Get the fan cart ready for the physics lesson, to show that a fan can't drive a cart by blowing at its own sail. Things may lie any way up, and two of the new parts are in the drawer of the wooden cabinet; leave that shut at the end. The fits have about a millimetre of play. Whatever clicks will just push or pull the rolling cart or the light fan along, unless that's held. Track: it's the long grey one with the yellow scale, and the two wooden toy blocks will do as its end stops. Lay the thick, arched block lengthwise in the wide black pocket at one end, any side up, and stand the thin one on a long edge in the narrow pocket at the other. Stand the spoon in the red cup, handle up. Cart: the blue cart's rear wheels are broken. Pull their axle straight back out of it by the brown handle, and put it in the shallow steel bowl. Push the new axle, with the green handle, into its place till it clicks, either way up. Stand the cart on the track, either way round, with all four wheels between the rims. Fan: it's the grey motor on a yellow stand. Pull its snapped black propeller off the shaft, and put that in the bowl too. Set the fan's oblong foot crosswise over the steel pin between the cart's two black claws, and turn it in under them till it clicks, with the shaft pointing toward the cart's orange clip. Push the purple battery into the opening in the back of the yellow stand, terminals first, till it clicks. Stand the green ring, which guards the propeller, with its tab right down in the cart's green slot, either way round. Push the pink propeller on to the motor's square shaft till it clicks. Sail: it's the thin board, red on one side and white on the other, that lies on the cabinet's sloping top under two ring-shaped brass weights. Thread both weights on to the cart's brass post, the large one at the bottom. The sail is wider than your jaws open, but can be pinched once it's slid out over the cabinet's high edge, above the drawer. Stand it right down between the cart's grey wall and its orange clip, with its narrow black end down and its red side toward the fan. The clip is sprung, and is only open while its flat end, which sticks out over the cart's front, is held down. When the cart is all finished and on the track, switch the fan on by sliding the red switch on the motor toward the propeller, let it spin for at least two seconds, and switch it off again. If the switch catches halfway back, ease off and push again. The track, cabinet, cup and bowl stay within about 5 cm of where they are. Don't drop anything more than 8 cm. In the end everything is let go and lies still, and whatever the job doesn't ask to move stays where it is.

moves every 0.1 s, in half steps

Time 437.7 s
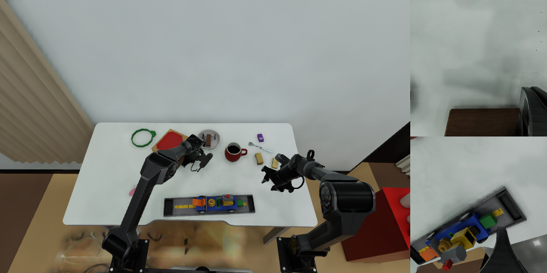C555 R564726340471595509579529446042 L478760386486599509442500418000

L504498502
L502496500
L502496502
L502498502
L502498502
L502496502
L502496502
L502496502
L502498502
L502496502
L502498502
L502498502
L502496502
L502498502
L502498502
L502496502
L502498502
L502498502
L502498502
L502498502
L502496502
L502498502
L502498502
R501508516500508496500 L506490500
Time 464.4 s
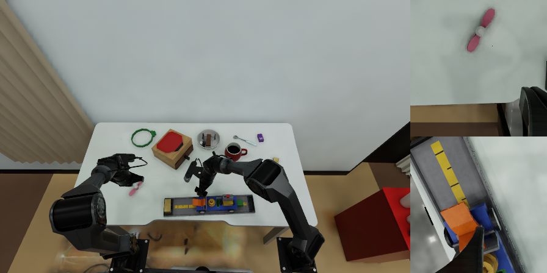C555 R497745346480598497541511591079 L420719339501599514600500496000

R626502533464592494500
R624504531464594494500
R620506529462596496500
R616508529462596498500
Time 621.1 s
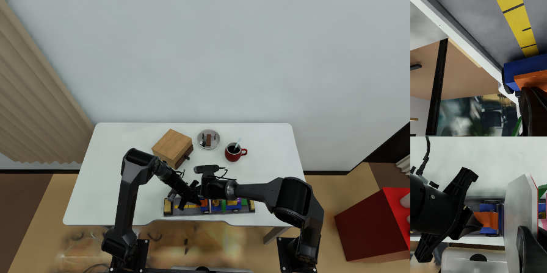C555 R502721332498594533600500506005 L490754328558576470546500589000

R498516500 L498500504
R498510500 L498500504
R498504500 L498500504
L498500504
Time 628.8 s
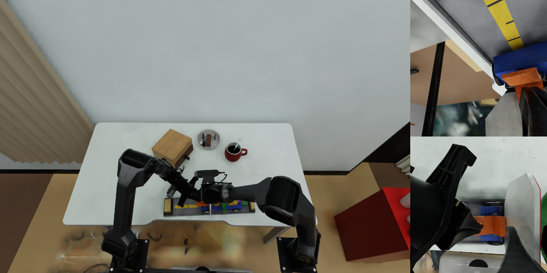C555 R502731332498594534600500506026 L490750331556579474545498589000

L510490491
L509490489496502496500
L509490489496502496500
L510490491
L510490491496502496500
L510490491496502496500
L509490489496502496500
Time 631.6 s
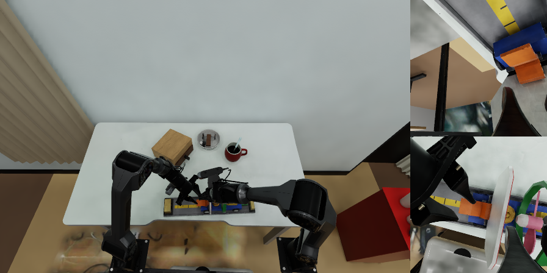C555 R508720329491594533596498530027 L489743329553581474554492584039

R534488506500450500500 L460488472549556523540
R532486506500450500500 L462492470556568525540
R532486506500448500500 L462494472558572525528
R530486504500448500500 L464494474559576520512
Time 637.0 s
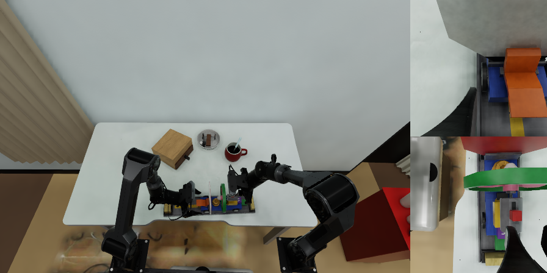C555 R530726331466594500495499600027 L492755329576564503504501400090

L524522503
L528520504
L526518502500498498500
L520512503
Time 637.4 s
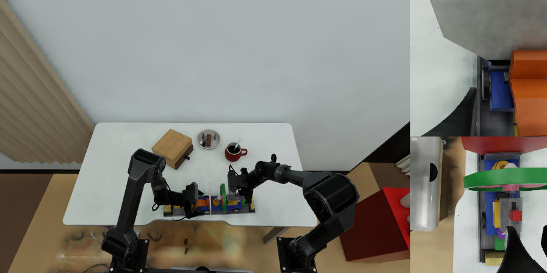C555 R530726331466594500495499600027 L495758329576564504505500400090

L518510501
L516508503
L518510501
L514506501
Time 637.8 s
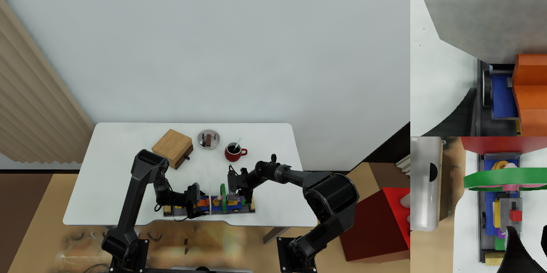C555 R530726331466594500495499600027 L497760330577564504505500400090

L512504501
L512504501
L510502501
L508500502
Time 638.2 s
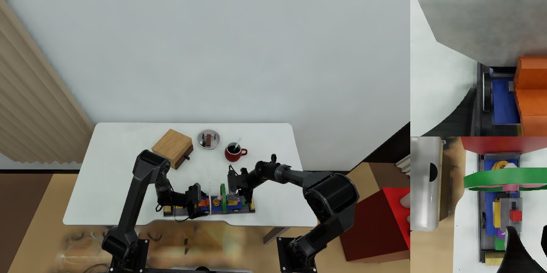C555 R530726331466594500495499600027 L498761330576564504505500400090

L508500502500500500460
L508500502500500500460
L506500500500500500460
L506498500500500500460
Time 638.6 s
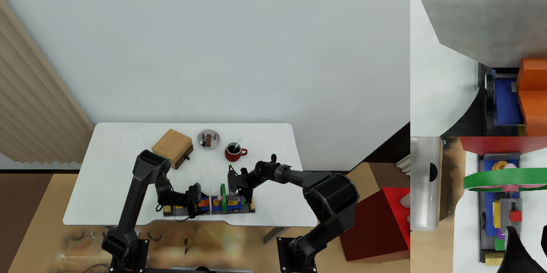C555 R530726331466594500495499600027 L498761330577564504505500400074

L506498500500500500460
L506498500500500500460
L506498500
L506498500
L504500500
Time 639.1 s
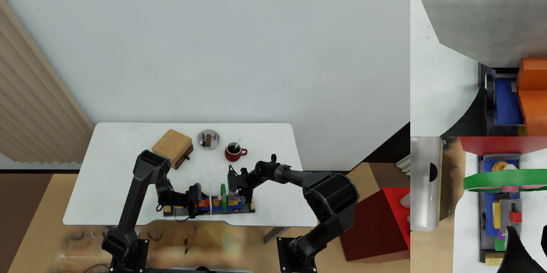C555 R530726331466594500495499600027 L498761330577564504505500400074

hold
hold
hold
R496510498
R494522498500498500500
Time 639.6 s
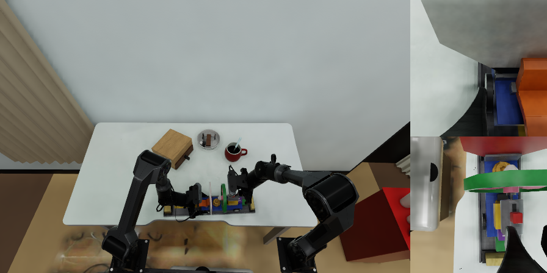C555 R530726331466594499495500600027 L499761330577564504505500400074

R492530498
R490532499
R492528496
R496522494
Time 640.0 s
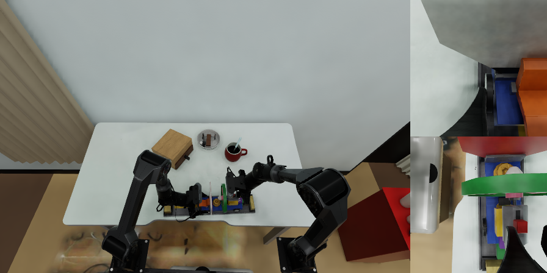C555 R529731332466594499495500600027 L499761330577564504505500400074

R496518494
R496518494
R496520494
R498518494
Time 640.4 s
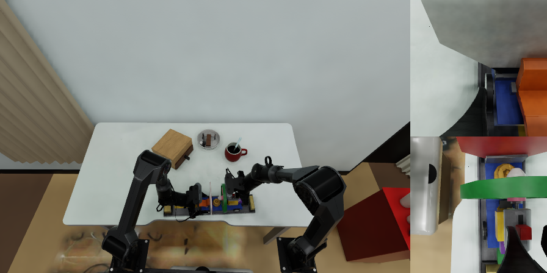C555 R528733331466594499495500600027 L499761330577564504505500400074

R498514494
R500510496
R500508494
R502506494500498500481
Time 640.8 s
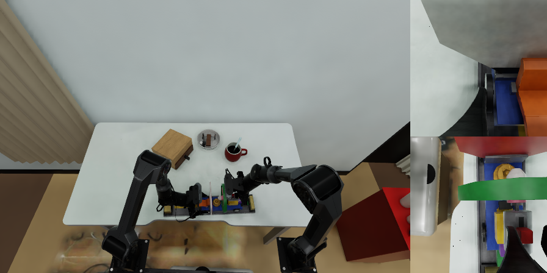C555 R527734332466594499495499600022 L499761330577564504505500400074

R502506496500498500481
R502504496500498500491
R502504494
R502504494
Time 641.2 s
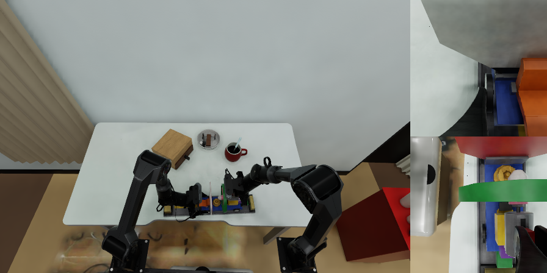C555 R527734332465594499494499600011 L499761330577564504505500400074

R504504494
R504504496
R504504496
R502504494
R502504494
R502504496
R504504496
R504504496
R504504496
R502504494
R502504494
R502504494
R504504496
R504504496
R504504496
R504504496
R504504496
R504504496
R502504496
R502504496
R504504496
R504502496
R504504496
R504504496
R500502496 L500500498
R498502496 L502502496
R494502496 L502502494
R492502496 L502502494
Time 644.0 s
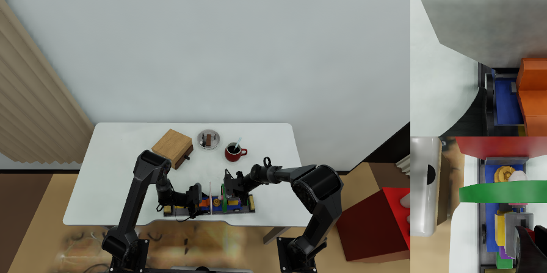C555 R527734332465594499494499600010 L499761330577564504505500400074

R490502497 L502502494
R490502497 L502502494
R488502497 L500502494
R488500499 L500502494
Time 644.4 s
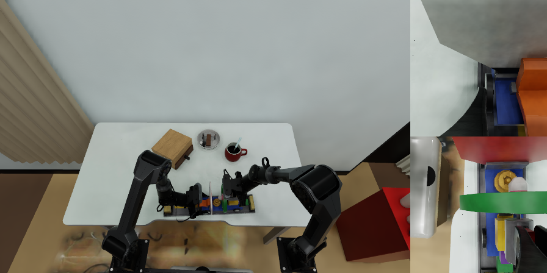C555 R525734331465594499494499600010 L499761330577564504505500400074

R492500498 L500502496
R496500498
R500500498
R502502498
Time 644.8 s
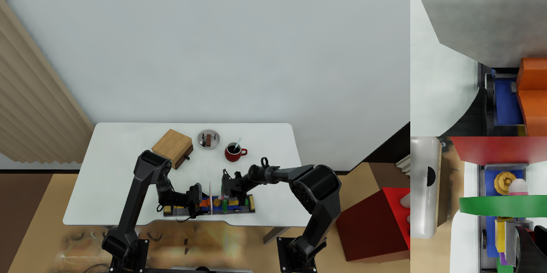C555 R525734331465594499495499600010 L499761330577564504505500400074

hold
hold
hold
hold
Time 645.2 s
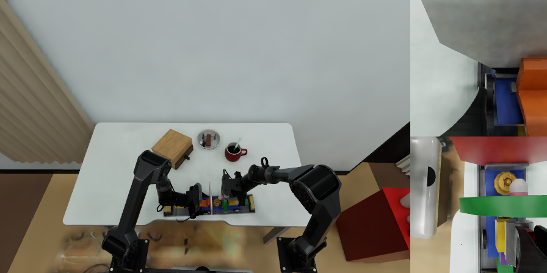C555 R525734331465594499495499600010 L499761330577564504505500400074

hold
hold
hold
hold
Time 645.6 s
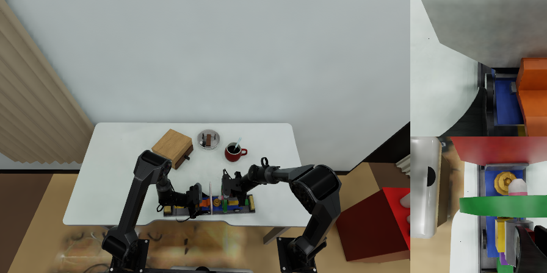C555 R525734331465594499495499600010 L499761330577564504505500400074

hold
hold
hold
hold
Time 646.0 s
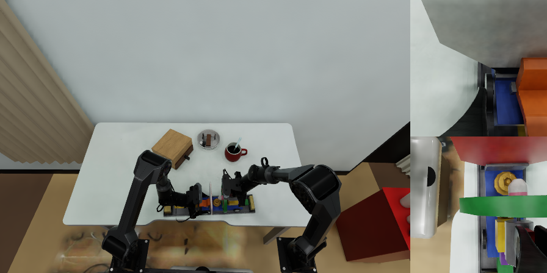C555 R525734331465594499495499600010 L499761330577564504505500400074

hold
hold
hold
hold
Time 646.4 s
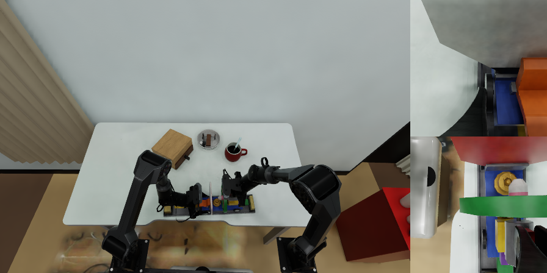C555 R525734331465594499495499600010 L499761330577564504505500400074

hold
hold
hold
hold
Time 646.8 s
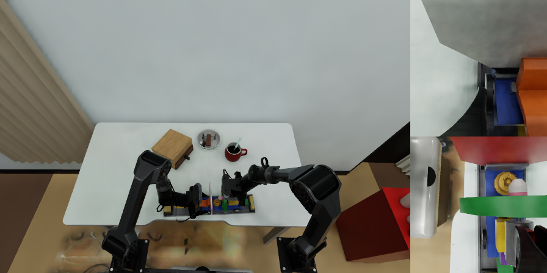C555 R525734331465594499495499600010 L499761330577564504505500400074

hold
hold
hold
hold
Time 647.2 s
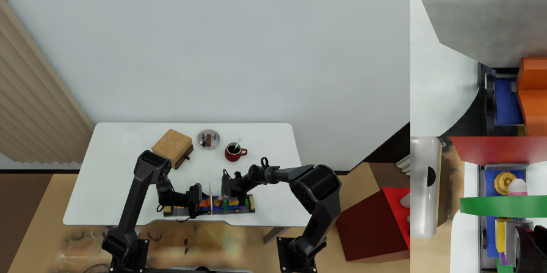C555 R525734331465594499495499600010 L499761330577564504505500400074

hold
hold
hold
hold
